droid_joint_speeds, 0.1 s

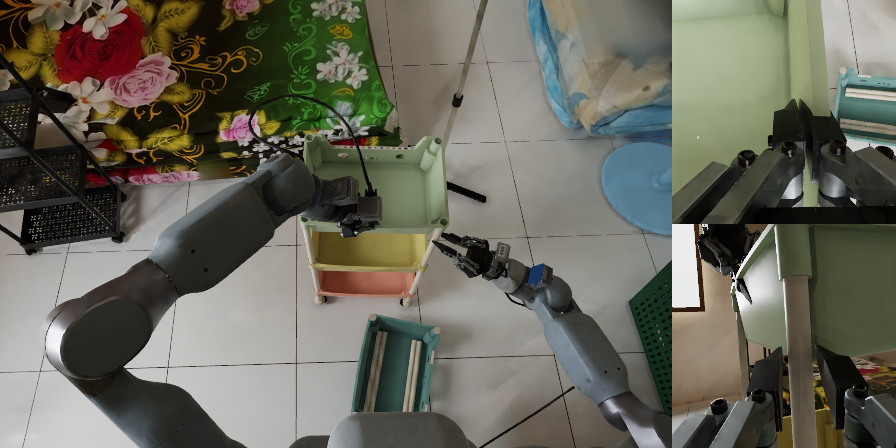R joints -45 30 -4 90 76 24 -57, 491 -161 562, 37 88 31, 92 -39 0, 23. L joints -79 -62 109 -93 -87 15 47, 496 -22 621, 11 -57 -81, -99 4 -16, 3. Camera 79 52 1532, 42 1 -91, -1 -100 -2

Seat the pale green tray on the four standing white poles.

[-0.27, -0.23, 0.14, -0.14, 0.23, 0.29, -0.20, 0.71, -0.02, -0.01, 0.00, -0.01, 0.00, 0.00, -0.01, 1.00]
